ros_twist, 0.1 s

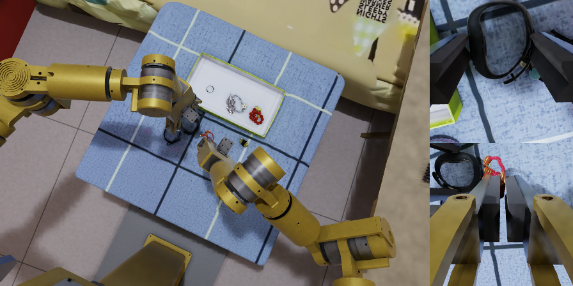R 417 -8 111, 29 25 -92, -16 -94 -31, 4. L 459 85 41, -4 -10 -99, -97 24 2, 49. Camera 299 -74 1057, 13 6 -99, 42 -91 0

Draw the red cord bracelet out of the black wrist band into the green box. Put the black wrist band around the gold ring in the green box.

right_twist: {linear: {x: 0.201, y: -0.082, z: -0.009}, angular: {x: 0.43, y: 0.16, z: 0.15}}
right_gripper: {position: 0.000}
left_twist: {linear: {x: 0.100, y: 0.025, z: 0.126}, angular: {x: -0.19, y: -0.02, z: 0.66}}
left_gripper: {position: 0.044}
